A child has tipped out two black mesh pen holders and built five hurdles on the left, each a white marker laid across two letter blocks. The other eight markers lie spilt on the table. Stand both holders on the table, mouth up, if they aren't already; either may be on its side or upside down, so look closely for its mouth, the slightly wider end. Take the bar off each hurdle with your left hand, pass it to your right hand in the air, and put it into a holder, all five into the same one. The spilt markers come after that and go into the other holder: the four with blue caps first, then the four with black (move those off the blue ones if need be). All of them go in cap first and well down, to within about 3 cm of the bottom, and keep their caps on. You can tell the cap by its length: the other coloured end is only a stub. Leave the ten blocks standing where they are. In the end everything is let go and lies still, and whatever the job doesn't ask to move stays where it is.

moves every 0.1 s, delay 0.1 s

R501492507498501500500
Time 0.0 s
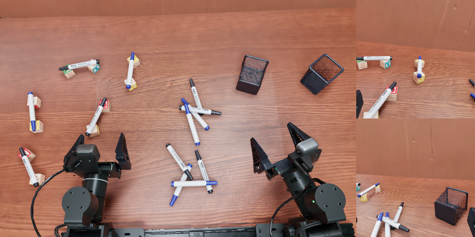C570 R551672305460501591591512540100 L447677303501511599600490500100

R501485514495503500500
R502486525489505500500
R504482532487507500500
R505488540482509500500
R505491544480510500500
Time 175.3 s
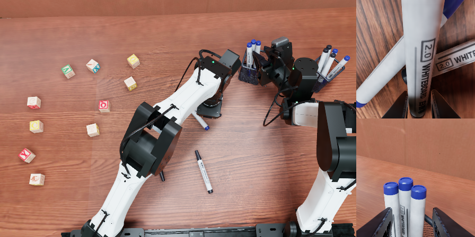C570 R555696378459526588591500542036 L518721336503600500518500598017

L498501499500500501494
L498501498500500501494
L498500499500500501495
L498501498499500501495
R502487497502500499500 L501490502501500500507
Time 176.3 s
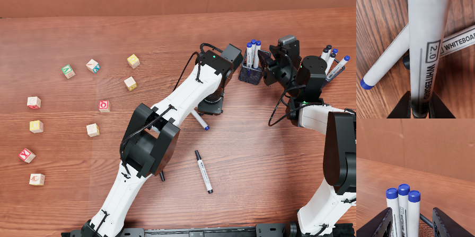C570 R559686373460528587591502541036 L518714336502600499518501598014

R513425468502500495500 L518457490501515494500
R516428458500500493500 L529464482500525490500
R521433448498500490500 L538485466496537489500
R524437443497500489500 L543500454492546488500
R525446442496499487500 L543508453491548487500
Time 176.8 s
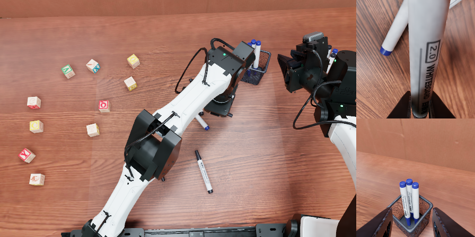C570 R568668352464546581593507537036 L528706328508599494546502589014

R525453443497498487500 L539516456491548487500
R519478456497497489500 L527525468492537490500
R513501467498496491500 L518527478494528492500
R505514484499495493500 L509525488496517494500
R501520492501495495500 L503523493497510497500
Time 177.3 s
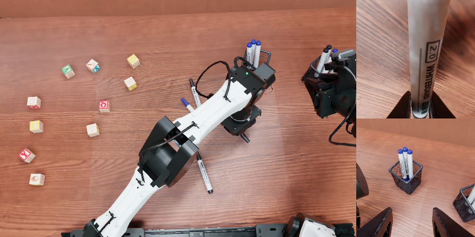C570 R578664333470559575594502535036 L540716316514597481580500560014

R497515496501496497500 L500521495497506498500
R498509498501497498500 L499519496498504499500
R498501500502497498500 L498512496498503499500
R498500500502497498500 L498506496
R498500500501498499500 L499503497
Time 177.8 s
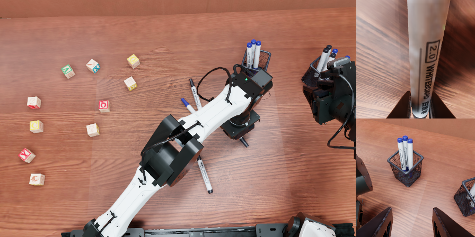C570 R577668333470560574593502537036 L540721316514597479582500558014

R498500500 L499502497
L499502497
L499502497
L499501497
L499501497
L499501497
L499501497
L499501498
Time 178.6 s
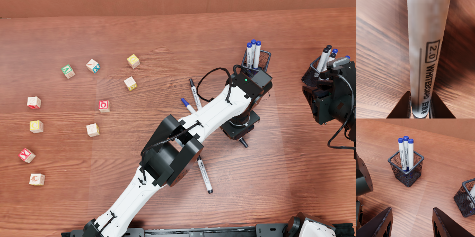C570 R577667333469560574593501538036 L540722315514597479582501557014

hold
hold
hold
hold
hold
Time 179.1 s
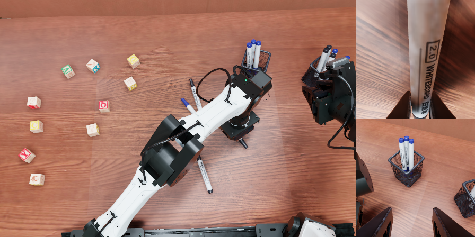C570 R577668333469560574593501538036 L540722315514597478583501557014

hold
hold
L500498501
L500498501
L500498501500500500523
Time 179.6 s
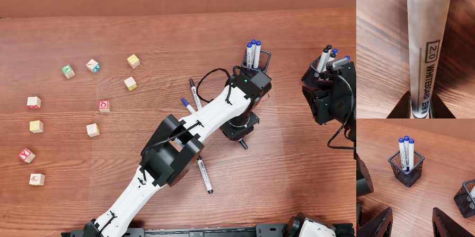C570 R577668333469560574593501538036 L540722315514596478583501556014

L500498501500499500523
L500498501501499500512
L500498502
L499498501
L500497501
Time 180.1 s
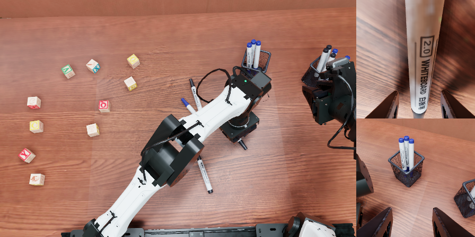C570 R577668333469560574593501538036 L540722314514596477583501556036

L500497502
L500496502
L502484507502499499500
L504472511503499497500
L503461515504500496500
L501456515504500496500
L493449519506499497500
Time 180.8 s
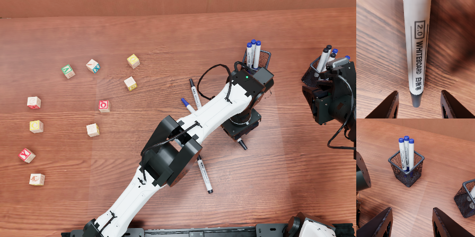C570 R577668333469560574593501538036 L540715315515596477583500555036

L488444523508498497500
L470454527510498500500
L455464531511497504500
L439471536514497508500
L431474541517496509500
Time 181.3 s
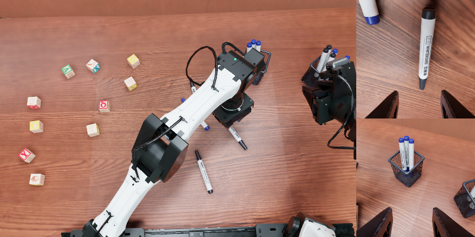C570 R577668333469560574593501538036 L528704323512598482581501558036

L434481540517497509500
L439486537517498509500
L455499527513500508500
L469508517509500507500
L482514509506501506500
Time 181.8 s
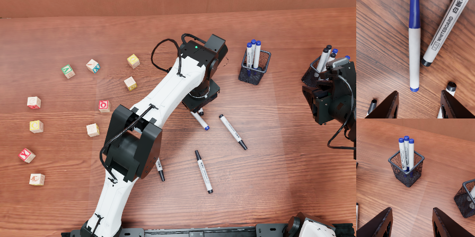C570 R577668333469560574593501538036 L507707334504600495579500562036

L489515505504501504500
L492506504503500503500
L493498503503500503500
L495494504503500502500
L495494504503500502500
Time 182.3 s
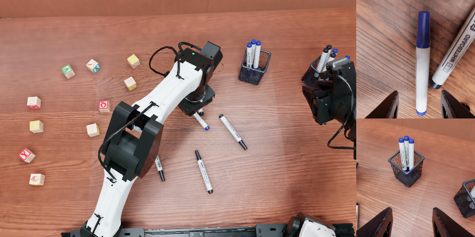C570 R577668333469560574593501538036 L505713334502600496579501561036

L496494505503500502500
L496494505503499502500
L496494505503499502500
L496494505503499502500
L496494505503499502500
L496493505503499502500
L496494504503499502500
L498494504503499501500
L499494504
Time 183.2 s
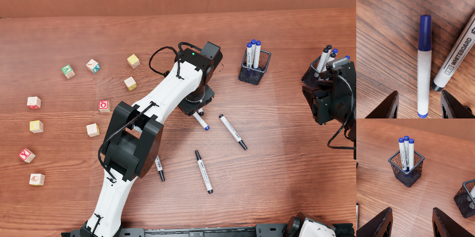C570 R577668333469560574593501538036 L505713335501600497580502561036

L499494503
L499494503
L499494503
L499494503
L499494503
L500494502
L500494502
L500494502
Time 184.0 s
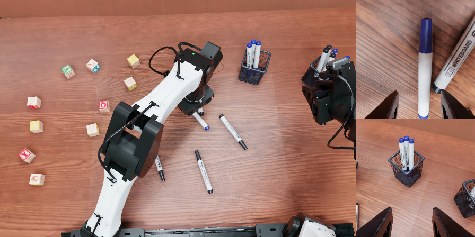C570 R577668333469560574593501538036 L504713335500600497580502561036

L500494502
L501494502
L501494502
L501494502
L501501502501500499495
L501508503501499499495
L500517503
L498525499
L495527496
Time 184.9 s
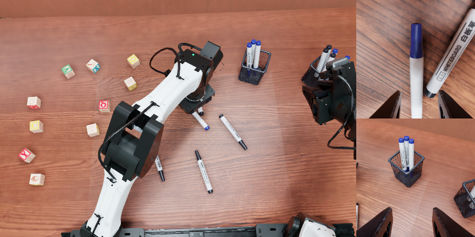C570 R577668333469560574593501538036 L506715337502600501579498561032

L494527494497499502500
L493524493497499502500
L491522492497499502500
L491519493497499502500
L491515493497499501500
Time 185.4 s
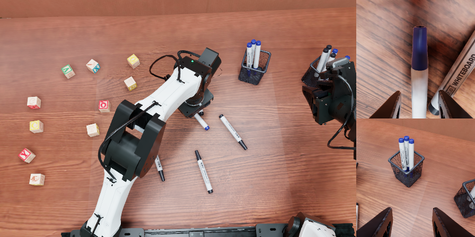C570 R577668333469560574593501538036 L504721336502600501579498561032

L493513494
L494512494497500501500
L497508496
L497507497
L497507497
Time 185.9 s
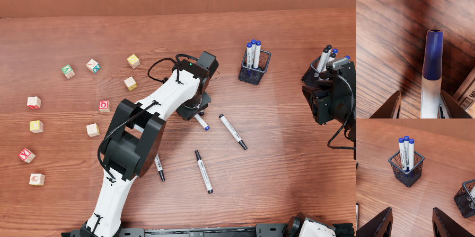C570 R577668333469560574593501538036 L503722335501600500579499561032

L497506497
L497507497
L497506497
L498507497
L498507497
L497506497
L497507497
L498507497
L498506497
L497506497
L497507497
L498507497
L498507497
L498506497
L497507497
L497507497
L498506497
L498507497
L498506497
L497507497
L498506497
L497507497
R500500500500500500530 L498507497498500501495
R500500500500500500530 L497507497498500501495
R500500500500500500514 L497507497498500501494
L497507497498500501494
L498506497498500501494
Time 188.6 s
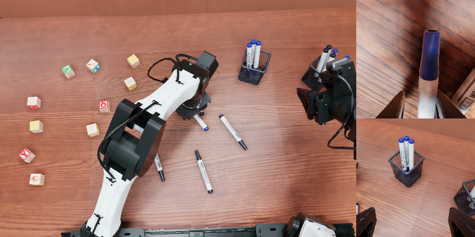C570 R577668333469560574593501538065 L503722335501600500579499561022

L498507497498500501494
L498506497498500501494
L498506497498500501494
L498506497498500501494
L498506498499500501495
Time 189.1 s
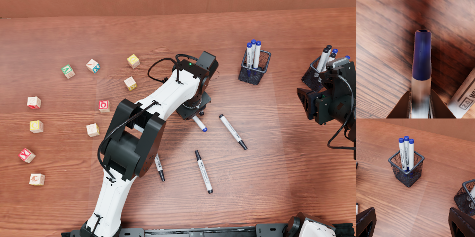C570 R577668333469560574593501538065 L503722335501600500579499561014

L498506498499500500495
L498506497498500501495
R489495499503497503500 L500493501500500499507
R477490498506495506500 L503480506503500498500
R465488499507492510500 L504469507503500498500
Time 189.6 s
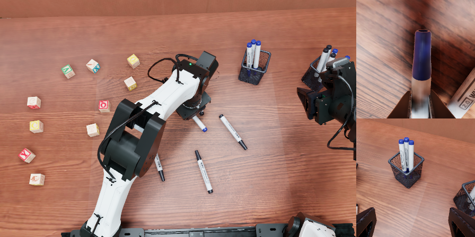C570 R576666333468557576592500539065 L503722335501600500579500561014

R456489500506490514500 L504458507504500497500
R451491501505489517500 L504446508504499495500
R448493501504488519500 L503440507503497493500
R446498502502488521500 L502438507498491485500
R446504503499488522500 L502439506492484477500
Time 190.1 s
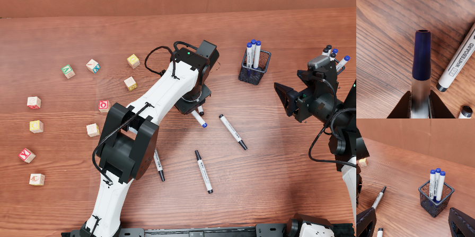C570 R556660335448537577584507554065 L502706335502600498577499563014

R447507502498488521500 L501443504486477468500
R449509502497489520500 L503445502482473462500
R450510501496489519500 L505448495478471458500
R452510502496490519500 L508449491475470457500
R454512503496490518500 L510445491475470455500
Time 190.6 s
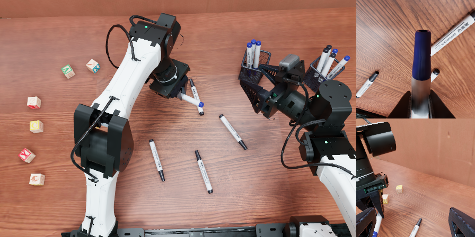C570 R532656336426510567567518572065 L496688337548586485543491590014

R455514503495490517500 L510444490474470454500
R457510507496491516500 L509447492475471456500
R458504511498492515500 L508450495477473459500
R461508513497494512500 L509467495480480467500
R464510515497496511500 L508484494483487474500
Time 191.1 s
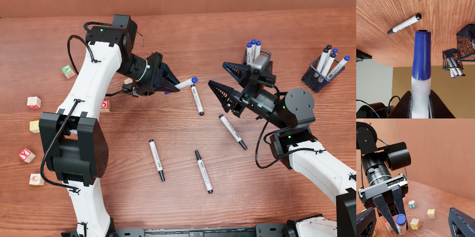C570 R514657336416493554551524583065 L495676336582556493508500600014

R468508518498499509500 L508502494486493482500
R471508519498501507500 L506513495489496488500
R477512518497502504500 L505507497492498492500
R482514515497503502500 L504501497494499493500
R487516513497504502500 L504498498495499494500
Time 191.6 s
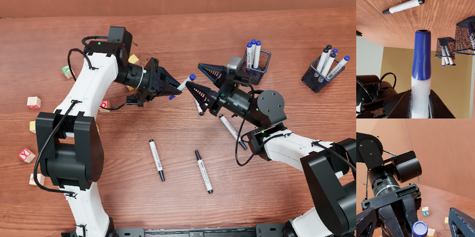C570 R502662338414488550545528585065 L496679335588547494502509600014

R489515511498504501500 L504499498495500494500
R492517509497504501500 L503499498496500494500
R494518507497504500500 L503499499496500494500
R496514507497503500500 L503497500497500494500
R498512507497503500500 L503495500498500494500
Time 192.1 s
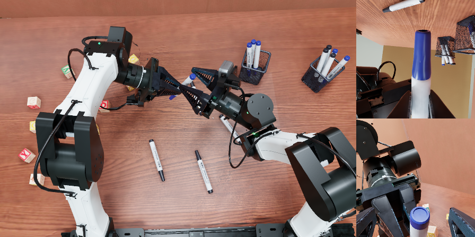C570 R499667338415488551546529584065 L497679335588546494502509600014

R499509506498503500500 L503495500498500495500
R499508506498503500500 L503496500498500495500
R499509506498503500500 L503495500498500495500
R499509506497502500500 L503496500498500495500
R499507506498502500500 L503495500498500495500
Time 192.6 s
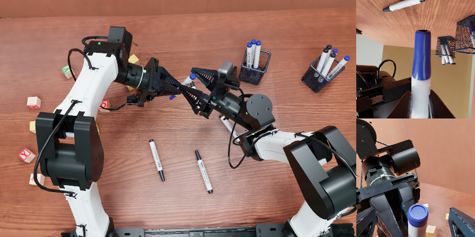C570 R500667339415488551546529584065 L497679335588546494502509600014

R498505507 L503496500498500495500
R498505507 L503496500498500495500
R498505507 L503496500498500495500
R498505507 L503496500498500495500
R498505507 L503496500498500495500
R498505507 L503496500498500495500
R498505507 L502498501499500496500
R498504507
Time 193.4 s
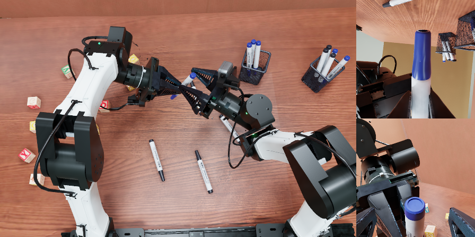C570 R499668339415488552547530583065 L497677335590543494503509600014

R499502505
R499500503
R499499502 L500502501
L500503501
L500503501
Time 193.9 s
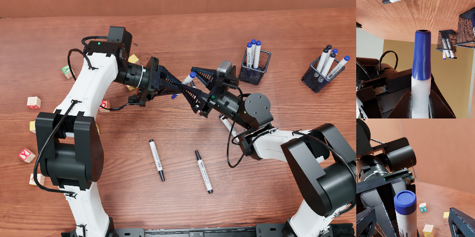C570 R499668340416489553547530583065 L497677335591542494503509600014

L500503500
L500503500
L500503500
L500503500
L500503500
L500503500
L500503500
L500503500
L500503500
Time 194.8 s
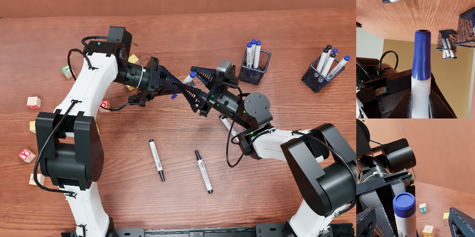C570 R499668340416489553548530583065 L497677335591542494503510599014

hold
hold
hold
hold
R500500500500500500460
R500500500500500500460
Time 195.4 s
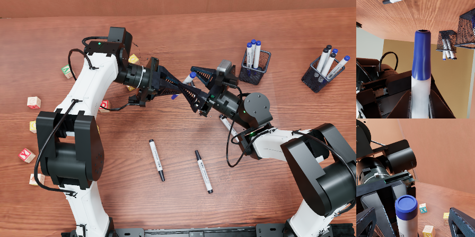C570 R499668340416489553548530583044 L497677335591542493503510599014

R500501500500500500460
R500500500500500500474
R501500502500501500487
R502500502500501500487
R502500502500501500487
R502500502
R502500502
R502500502
R502500501
R502500502
R502500501
R500500500
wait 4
R501500500500500500506 L500499500500500500528
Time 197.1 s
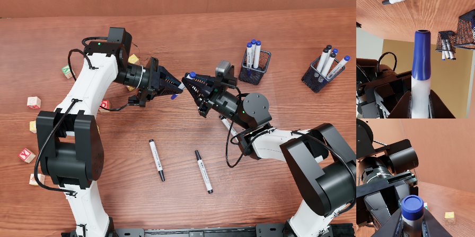C570 R498668340415489552547530583014 L497678335591542494502510599014

L500499500500500500528
L500499500500500501514
hold
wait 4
R507497496502499500500 L492492505502499501500
R514493493503499501500 L484484508504499500500
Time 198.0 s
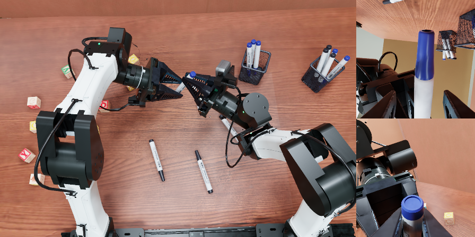C570 R499668340416489553547531583014 L497678334591542492503512599041

R523493493502501499500 L479481508508502502500
R532494494501503497500 L475484507511504504500
R539474503502507494500 L487498490516513510500
R543457511504510491500 L498509475520520516500
R551447519507514487500 L510519463525528522500
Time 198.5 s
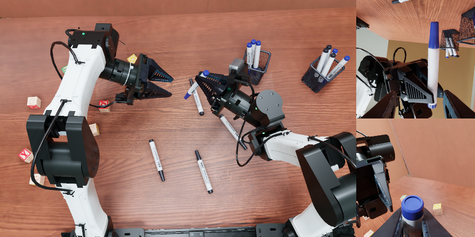C570 R511668343420500559556534576014 L490673331587548489509507599041

R556441525509517484500 L519521453529534526500
R562449529509519480500 L522522449531537528500
R566456532509520478500 L519525452532536529500
R569473538507520477500 L514530455531535530500
R570488542504521476500 L512533457530534532500
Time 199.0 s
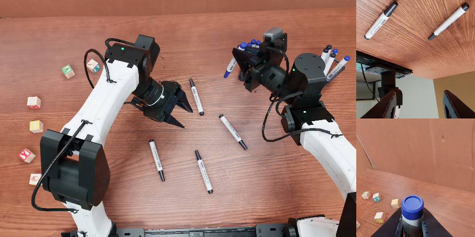C570 R536656356438520576579521558014 L503683310557578474556486582041

R559503539503518478500 L510534460530533532500
R549518536501516480500 L509534463531533532500
R530526529500511485500 L505538470529530530500
R517525525501507490500 L503541476527527528500
R507518520502504494500 L498539489521519522500
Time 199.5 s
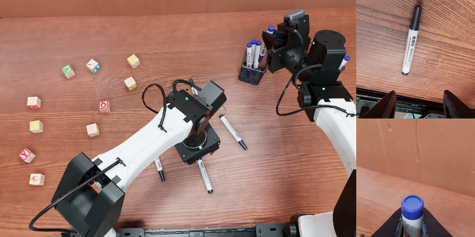C570 R552664369458533585590505543014 L512699290515598485591493542041

R502513517503502496500 L495536498517512517500
R501506510502502497500 L493533506511506511500
R502503505502501497500 L491531506507503509500
R501498502502501498500 L493520505505501506500
R500497502502500498500 L495512504504501505500
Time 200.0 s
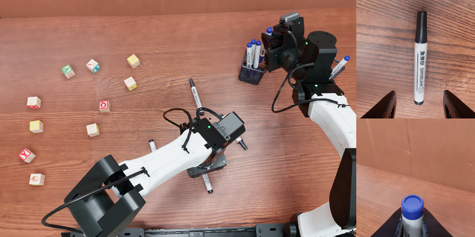C570 R553669373461534585591503541014 L511710289503600495595499532041

R500497502 L497506504504501504500
R500497502 L498506503504501503500
R500497502 L498506503503501503500
R500497502 L498506503503501503500
R500497502 L497505503503501503500
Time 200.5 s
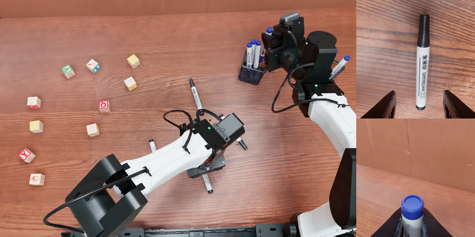C570 R553669373461534585591502541014 L511710289502600496595499532041

R500497502 L497505503503501503500
R500497502 L497505503503501503500
R500497501 L497505503503501503500
R499497501 L497505503503501503500
R499497501 L498505502502501503500
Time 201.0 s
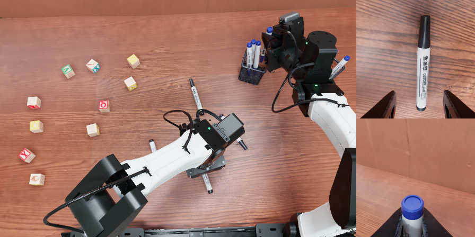C570 R554669373461534586591501541014 L511710290502600497595500532041

R499498501 L499504501
R499497501 L500502501
R499497501
R499498501
R499498501
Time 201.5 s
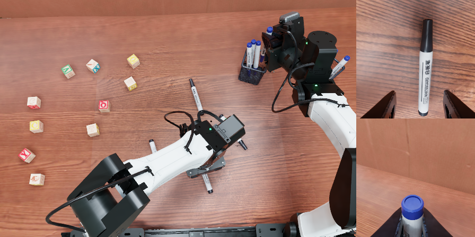C570 R554669373461534586591501541014 L510711290499600497595502531041

R499498501
R499498501
R499498501
R499498500
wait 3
R499507501 L503504502
R499516501 L505510503
R498532501 L505516503
R497548498496500500500 L504520501
R494560495494500500500 L500522499
R492563494493500500500 L496525496
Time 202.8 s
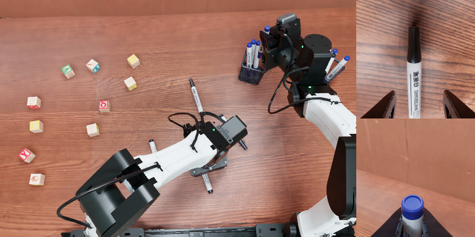C570 R552675376461528588591498541014 L513717292501600499595499531041

R492559493493501500500 L494523495
R494556492494501500500 L494520496
R497548491494501501500 L495512496
R499544489494501501500 L495507496
R500531489494501501500 L496504497
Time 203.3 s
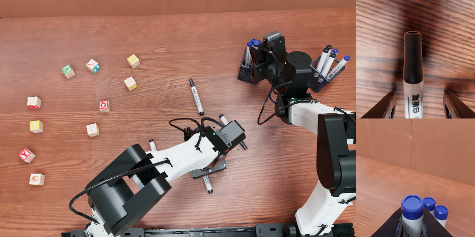C570 R549692376461530587591498541014 L513723291500600498595500531041

R500522490494501501500 L496503497
R500515492495501501500 L496503497
R501514492496501501500 L496503497
R501514492496501501500 L496503497
R501514492495500501500 L496503497
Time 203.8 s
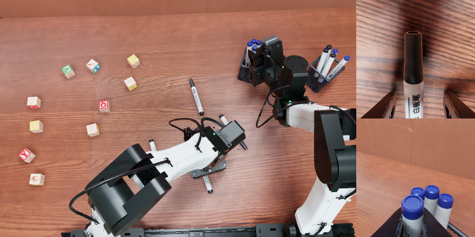C570 R549693376462530587591497541014 L513723291500600498595500531041

R501515491495500501500 L496503497
R500515491495500501500 L496503497
R501515491495500501500 L496503497
R501515491495500501500 L496503497
R500515491495500501500 L496503497
R500515491495500501500 L496503497
R501515491495500501500 L496503497
R501515491495500501500 L496503497
R500515491495500501500 L496503497
R501515491495500501500 L496503497
R501515491495500501500 L496503497
R500515491495500501500 L496503497
R500515491495500501500 L496503497
R501515491495500501500 L496503497
R501515491495500501500 L496503497
R500515491495500501500 L496503497
R501515491495500501500 L496503497
R501515491495500501500 L496503497
R500515491495500501500 L496503497
R501524486492500502500 L496503497
R501533480490501502500 L496503497
R500532481490501502500 L496503497
R500525486492501502500 L496503497
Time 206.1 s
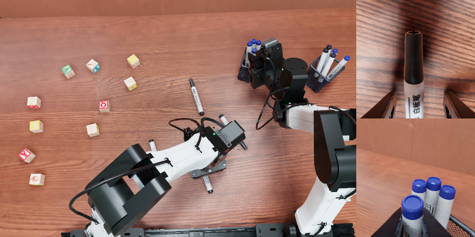C570 R549697373462533586591499541014 L513723291500600498595500531041

R500516490495500502500 L496503497
R500514491495500502500 L496503497
R500506496497500501500 L496503497
R501497501500500501500 L496503497
R501497501 L496503497
R501498501 L496503497
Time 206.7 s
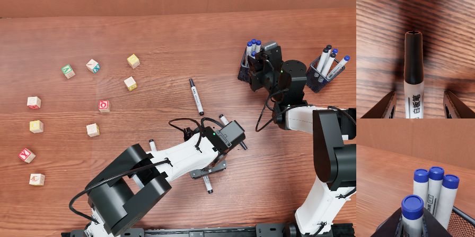C570 R549697374462533586591499541014 L513723291500600498595500531041

L496503497
L496503497
L496503497
L496503497
L496503497
L496503497
R500501499499500501540 L496503497500500501460
R500500499499500501540 L496503497500500501460
R500500499499500501533 L496503497499499501485
